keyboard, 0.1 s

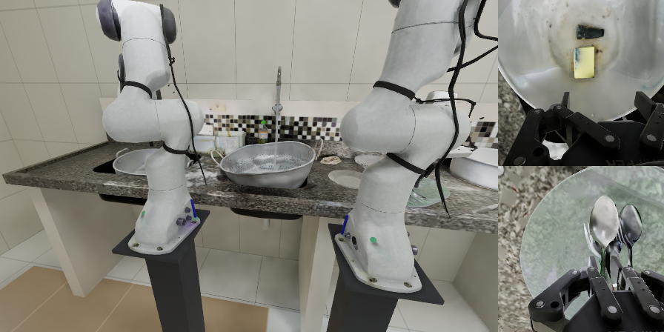R 645 376 747, 0 100 0, -98 0 -18, 25. L -510 323 1146, 2 100 4, 37 -5 93, 88. Camera 628, 0 37 93, 100 0 0

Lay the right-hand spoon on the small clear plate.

R> f3
